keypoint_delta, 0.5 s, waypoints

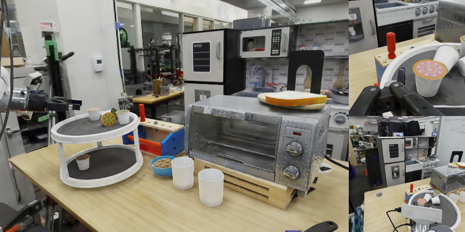R -374 189 873, 94 20 28, 29 -1 -96, 72. Camera 433, -2 28 96, 100 5 0

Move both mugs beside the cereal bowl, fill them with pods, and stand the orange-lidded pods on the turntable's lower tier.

R538524510497502505501502495
